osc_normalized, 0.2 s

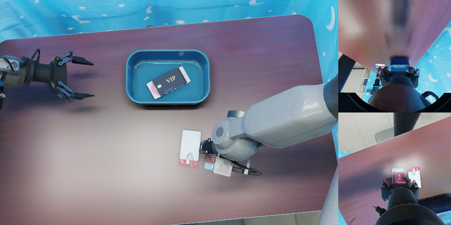R 279 -142 11, 0 0 -100, 30 96 0, 68. L 493 193 123, 0 -79 -62, 100 0 0, 88. Camera 152 7 1222, 21 -1 -98, -7 -100 0

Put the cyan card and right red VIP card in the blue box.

[0.000, 0.000, 0.000, 0.000, 0.000, 0.000, -0.20, 0.000, 0.000, 0.000, 0.000, 0.000, 0.000, -1.00]
